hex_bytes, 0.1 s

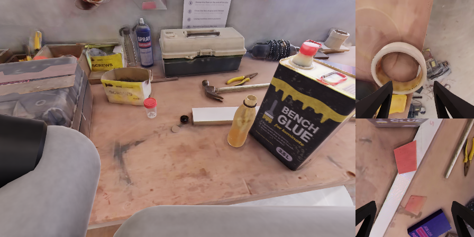R 449 118 407, -20 98 9, -48 -18 86, 89. L -616 363 51, 1 100 3, 32 3 -95, 49. Base. Camera 439, 0 71 70, 100 0 0

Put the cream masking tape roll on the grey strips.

8008008008008008000307EF8108207FB7F780C72C800800800
